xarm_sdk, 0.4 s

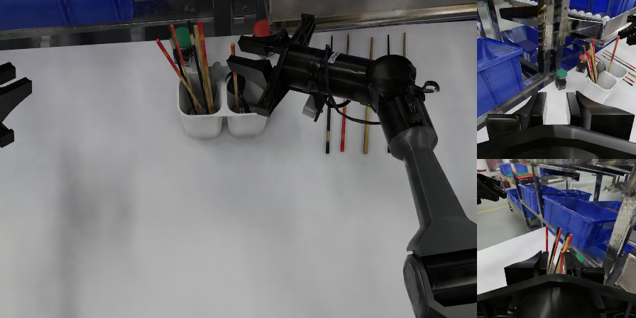R 523 -34 234, 38 86 -34, 90 -43 -7, 21. L 466 276 262, 65 -63 -44, -66 -75 9, 21. Camera 108 -30 1019, 31 0 -95, 1 -100 0
right.set_servo_cartesian([522.5, -34.2, 233.7, -168.7, -70.0, 54.1])
right.set_gripper_position(210)
left.set_servo_cartesian([466.2, 276.0, 262.1, 168.1, -63.5, -30.8])
left.set_gripper_position(208)

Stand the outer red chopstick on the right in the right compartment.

right.set_servo_cartesian([516.5, -31.8, 232.0, -166.2, -69.4, 53.3])
right.set_gripper_position(214)
left.set_servo_cartesian([466.2, 276.1, 262.1, 167.9, -63.4, -30.7])
left.set_gripper_position(212)
